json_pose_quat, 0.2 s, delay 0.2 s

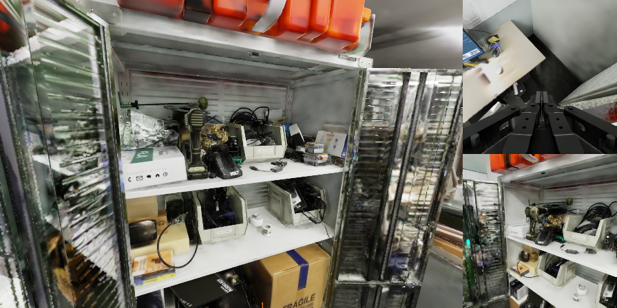R 440 664 710, 35 36 -87, 72 -69 1, 1. Camera 183 437 527, 87 -45 -20, -45 -89 2
{"arm": {"position": [0.440, 0.664, 0.710], "rotation": [0.098, -0.889, -0.380, -0.238], "gripper": 0.001}}

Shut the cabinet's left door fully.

{"arm": {"position": [0.392, 0.598, 0.712], "rotation": [0.088, -0.897, -0.370, -0.226], "gripper": 0.000}}
